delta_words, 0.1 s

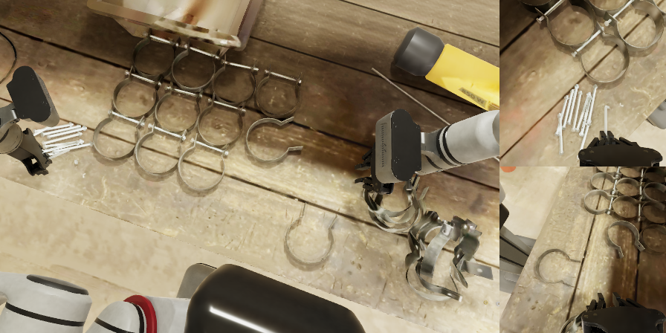R 205 751 170, -37 93 2, 4 0 100, 19. L -402 805 211, 0 100 0, 44 0 -90, 4. Camera 855, 0 97 24, 100 0 0

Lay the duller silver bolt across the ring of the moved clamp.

R right 0 open 1 L up 2 away 1 tipaway 0 close 4
